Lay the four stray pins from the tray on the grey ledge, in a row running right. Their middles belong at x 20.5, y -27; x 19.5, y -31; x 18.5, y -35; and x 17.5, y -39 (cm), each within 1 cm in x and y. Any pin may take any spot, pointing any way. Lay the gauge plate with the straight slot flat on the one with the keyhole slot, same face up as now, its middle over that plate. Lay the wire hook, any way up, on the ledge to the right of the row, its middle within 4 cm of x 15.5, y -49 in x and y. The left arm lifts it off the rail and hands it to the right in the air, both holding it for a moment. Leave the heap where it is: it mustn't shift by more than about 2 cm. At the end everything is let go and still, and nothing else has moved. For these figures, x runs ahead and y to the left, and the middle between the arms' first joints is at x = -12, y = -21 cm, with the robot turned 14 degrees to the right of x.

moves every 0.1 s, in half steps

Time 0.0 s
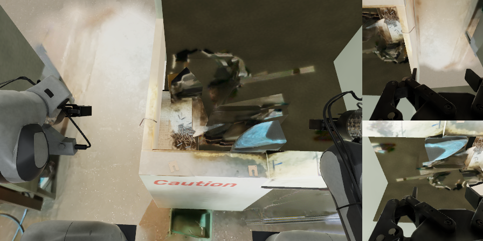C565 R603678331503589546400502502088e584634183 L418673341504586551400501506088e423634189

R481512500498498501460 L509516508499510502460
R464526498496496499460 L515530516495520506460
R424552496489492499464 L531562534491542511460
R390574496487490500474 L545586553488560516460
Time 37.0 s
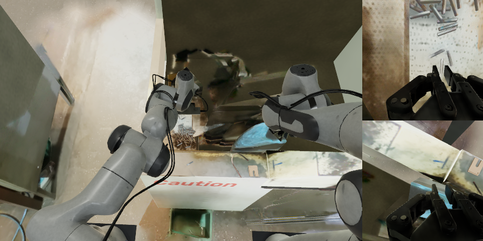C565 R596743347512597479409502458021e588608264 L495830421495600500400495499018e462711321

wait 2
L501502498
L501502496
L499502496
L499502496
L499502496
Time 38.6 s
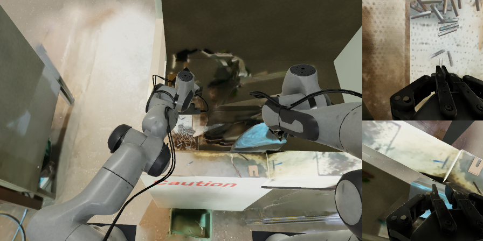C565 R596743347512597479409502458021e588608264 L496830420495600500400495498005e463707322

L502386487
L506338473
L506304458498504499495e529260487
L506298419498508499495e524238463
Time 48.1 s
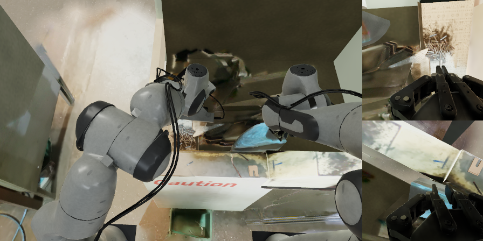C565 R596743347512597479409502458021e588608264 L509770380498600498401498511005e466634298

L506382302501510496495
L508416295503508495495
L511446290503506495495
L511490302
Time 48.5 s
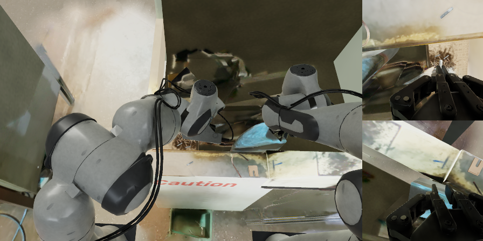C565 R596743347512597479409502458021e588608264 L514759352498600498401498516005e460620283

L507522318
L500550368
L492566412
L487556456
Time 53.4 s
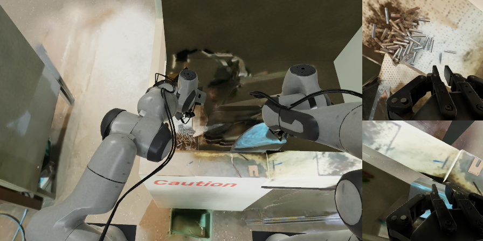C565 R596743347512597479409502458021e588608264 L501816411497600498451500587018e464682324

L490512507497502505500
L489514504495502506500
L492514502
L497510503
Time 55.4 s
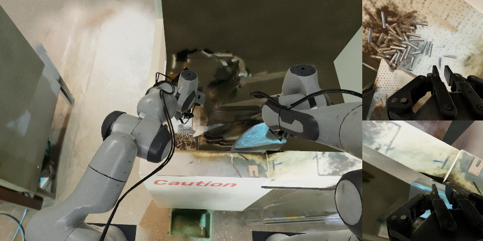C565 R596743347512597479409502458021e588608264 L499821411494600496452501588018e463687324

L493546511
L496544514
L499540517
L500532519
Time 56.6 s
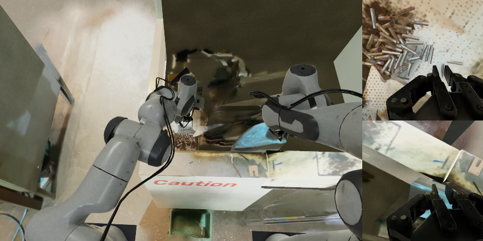C565 R596743347512597479409502458021e588608264 L498829411494600496452501588018e463696324

L500510513
L499508511
L499506511
L499506509
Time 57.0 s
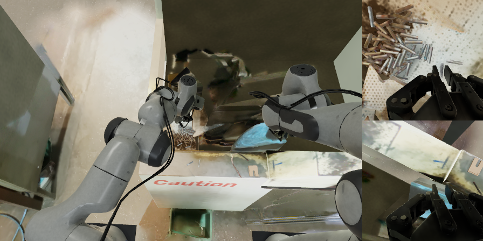C565 R596743347512597479409502458021e588608264 L498830411494600496452501588018e463697324

L498504507
L499502504
hold
hold
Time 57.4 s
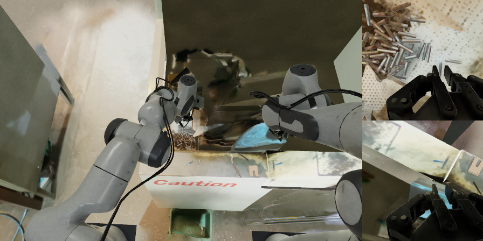C565 R596743347512597479409502458021e588608264 L498830412495600497452500588018e462698324

hold
hold
hold
L499500498500502500482
L499502498500502500482
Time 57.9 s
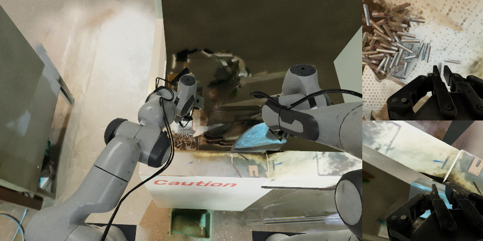C565 R596743347512597479409502458021e588608264 L498830412495600497452500588011e462698324

L499502498500502500484
L501500498500502500494
hold
hold
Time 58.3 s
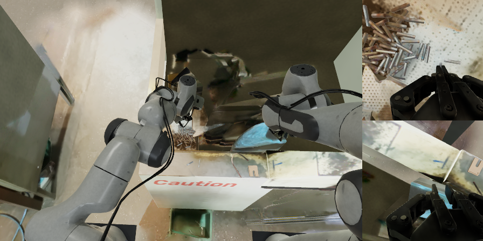C565 R596743347512597479409502458021e588608264 L498830412494600497452500588005e462698324

L501484496
L500466492
L500426487
L497390484
L500344473
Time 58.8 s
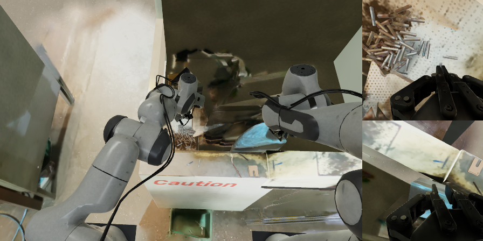C565 R596743347512597479409502458021e588608264 L499824413495600497453500588005e463691324

L499314456
L507306420
L511310386
L518326352
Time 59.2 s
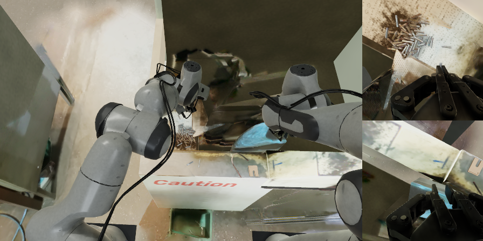C565 R596743347512597479409502458021e588608264 L503798408495600497455500589005e464666320

L523338334
L524348325
L523352323
L522358324502494499496
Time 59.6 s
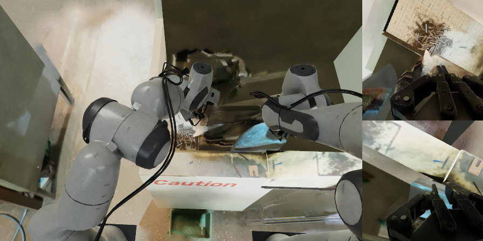C565 R596743347512597479409502458021e588608264 L511778387494600496455501589005e465643307

L522360326502494499496
L524376319504494499496
L527390314504494499496
L530426303502494499496
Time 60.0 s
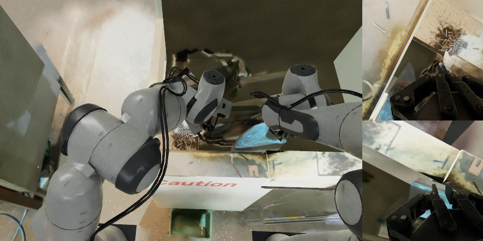C565 R596743347512597479409502458021e588608264 L519761363494600496455501589005e462626292

L530456298502494499496
L526496312504494499496
L524526332506494498496
L511550379506494498496
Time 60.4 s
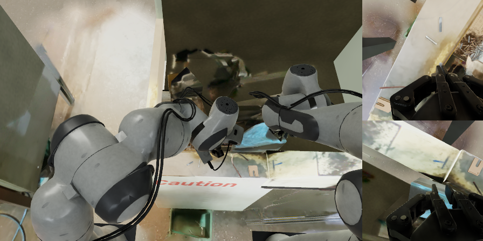C565 R596743347512597479409502458021e588608264 L525761337493600495455501589005e461620281

L503564420503494497496
L497556461503494497496
L495548485503494497496
L498536494503494497496
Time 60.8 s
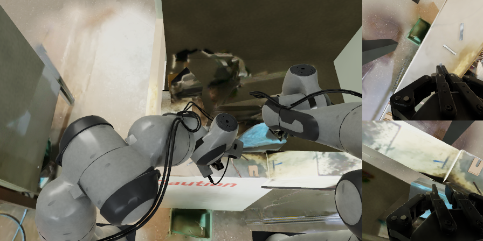C565 R596743347512597479409502458021e588608264 L525769330493600495455501589005e464621281

L501526498505494496496
L501516498505494496496
L501508498503494497496
L501502498503494497496
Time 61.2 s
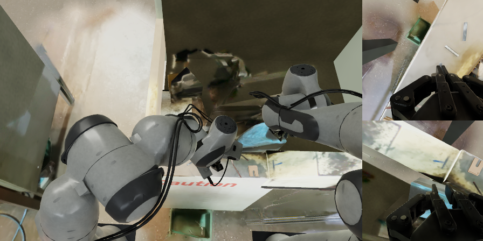C565 R596743347512597479409502458021e588608264 L525772330494600496455501589005e466622282

L501500498503494497496
L501500498503494497496
L501500498503494497518
L499500496504496499518
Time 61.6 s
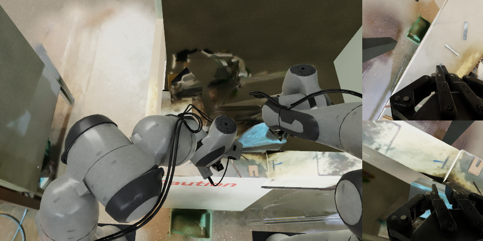C565 R596743347512597479409502458021e588608264 L526772330494600497453500588010e466622282

L499498496502498499517
L499498496502500499508
L501470496
L499444498
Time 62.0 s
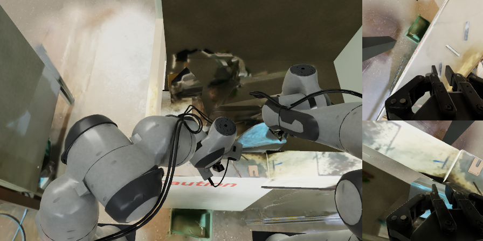C565 R596743347512597479409502458021e588608264 L526771330495600498453500588023e465622282

L485412532500478500500
L467388562501454502500
L447402602501428504500
L439426629501412504500
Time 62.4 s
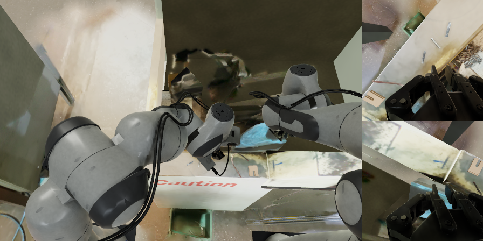C565 R596743347512597479409502458021e588608264 L522759340495600500433497574023e459618280

L439470644499406502500
L443508649497406503500
L452546651497412503500
L459576655497420503500
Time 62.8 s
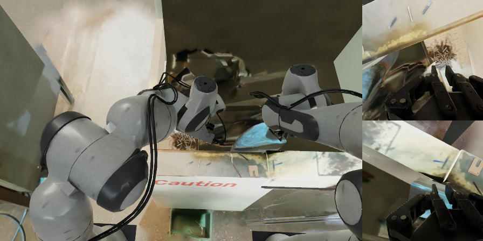C565 R596743347512597479409502458021e588608264 L510757362496600500406496535022e459621286

L468600654497428503500
L472616655496434501500
L475624656498440501500
L476628660498442501500
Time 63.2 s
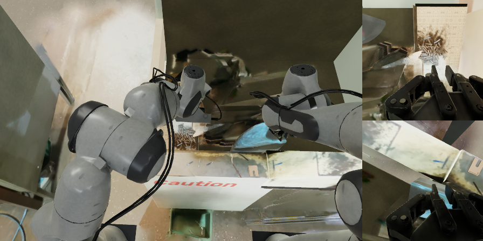C565 R596743347512597479409502458021e588608264 L502772383495600498400495501022e464635301

L476630662500444500500
L478632661500446500500
L477644645500454500500
L478656632498460501500
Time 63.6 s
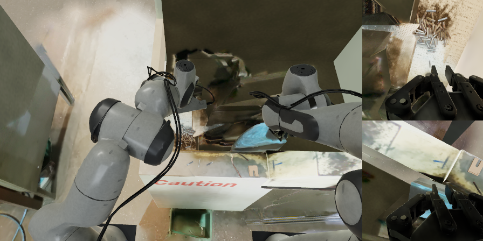C565 R596743347512597479409502458021e588608264 L495791403495600499404495473022e467656314

L483658603498472501500
L489656581498484499500
L499626557498492499500
L508594541
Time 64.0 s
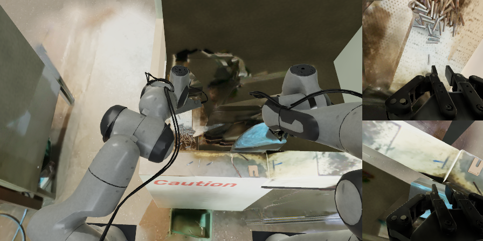C565 R596743347512597479409502458021e588608264 L489813413494600498407494464022e466677322

L518552530
L522520523
L520502517
L518496511
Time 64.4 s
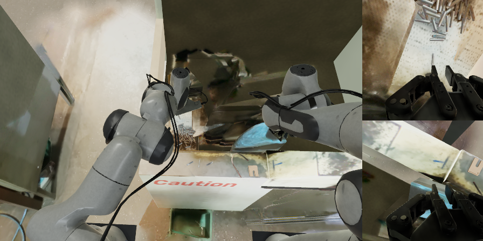C565 R596743347512597479409502458021e588608264 L490818415494600499407494463022e465685323

L513496509
L512500505
L508502506
L506502506
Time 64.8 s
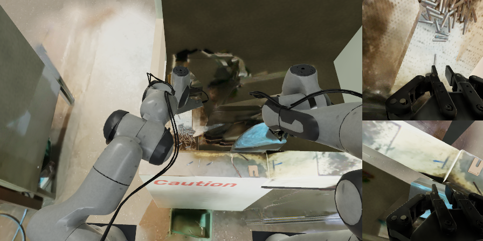C565 R596743347512597479409502458021e588608264 L491818415495600497408494462022e465686323

L502502506
hold
hold
hold
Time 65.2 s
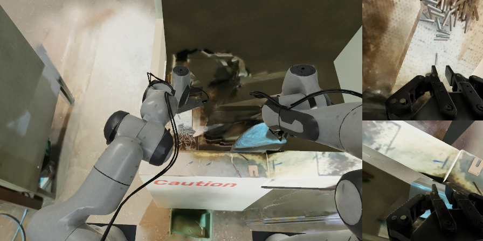C565 R596743347512597479409502458021e588608264 L491818416495600497407495463022e465688323

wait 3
L499498498
L499498498
L499498498
L500506494
L501514491500502500500
L501526489
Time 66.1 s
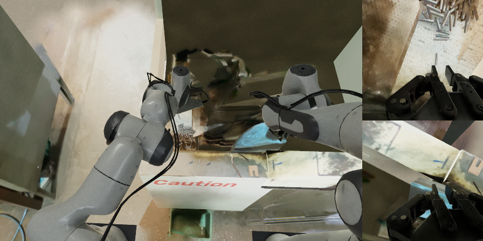C565 R596743347512597479409502458021e588608264 L491819416495600497407494464022e465688323

L502536487500504500500
L503544489
L505546494
L507542502
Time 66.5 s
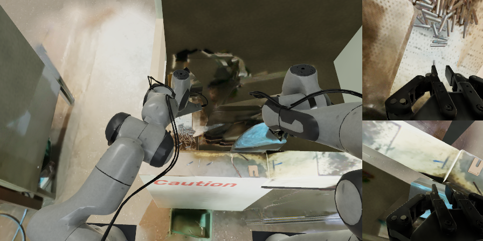C565 R596743347512597479409502458021e588608264 L490824413494600495406493466022e465691323

L509538508505502496500
L510532512505500496500
L510526514505500496500
L509522514505500496500
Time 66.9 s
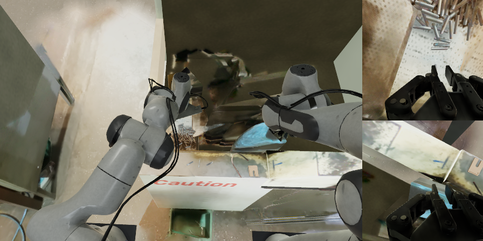C565 R596743347512597479409502458021e588608264 L491828412494600495406492466022e465694323

L507518515505500496500
L506516513505498496500
L504514513505498496500
L504512513505498496500
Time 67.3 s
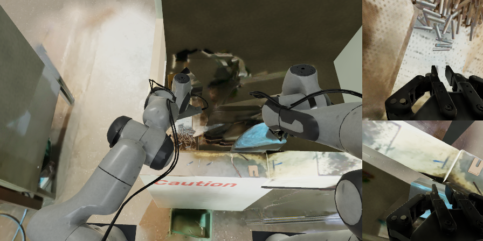C565 R596743347512597479409502458021e588608264 L491829412494600495406493467022e465696323

L504512513505498496500
L504510513505498496500
L502510514505498496500
L502508512
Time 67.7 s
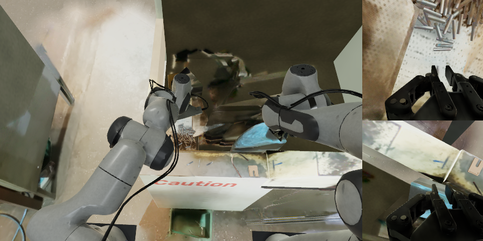C565 R596743347512597479409502458021e588608264 L491829413494600496406493467022e465697323

L502508512
L503508510
L504506505
L507504502
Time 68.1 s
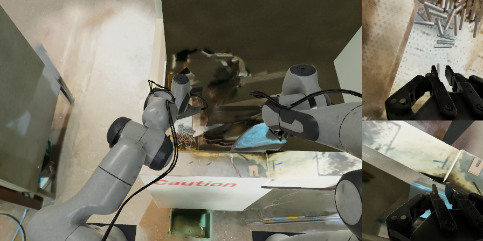C565 R596743347512597479409502458021e588608264 L491830414495600497406494466022e464698323

L506502500
L504502499
hold
hold
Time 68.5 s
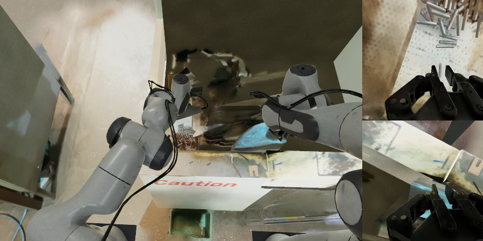C565 R596743347512597479409502458021e588608264 L492830414496600498406495466022e464698323

hold
L499502498501500502478
L499502498501500502478
L499502498499500502480
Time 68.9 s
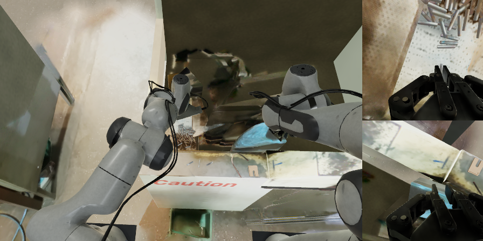C565 R596743347512597479409502458021e588608264 L492830414496600498406496466008e464698323

L496500499499500502490
L495500497499500502495
L495500497499500502495
L498482494499500502495
L502464493
L509424487
L514384483
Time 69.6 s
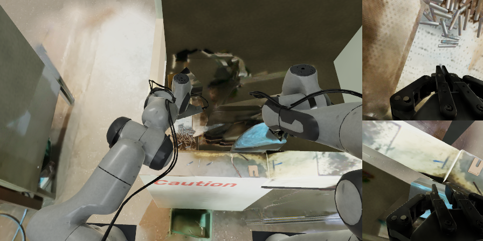C565 R596743347512597479409502458021e588608264 L493828415496600498406496466005e465695323

L521336464
L523302445497496503495
L528296406497494503495
L530300372497490503495
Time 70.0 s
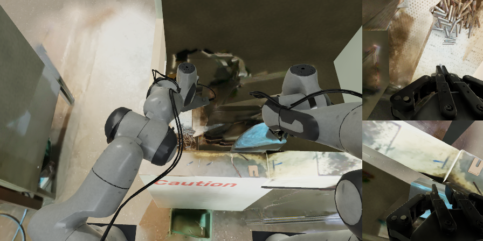C565 R596743347512597479409502458021e588608264 L501805413498600500406498465005e469675320

L530318338494488502495
L529332320496486501495
L526344312498484501495
L526348310499484498495
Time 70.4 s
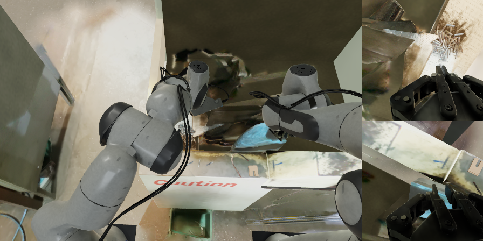C565 R596743347512597479409502458021e588608264 L511783394498600498409497460005e473650307

L526352310501484498495e463324367
L526356312501484498495
L529372309501486498495
L534388303501488496495
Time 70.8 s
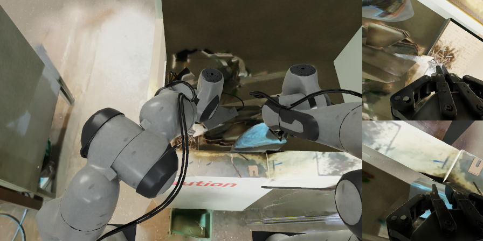C565 R596743347512597479409502458021e588608264 L522764371499600499411498454005e471631291

L539424298501490496495
L542454295501492498495
L539492306501494498495
L539518319
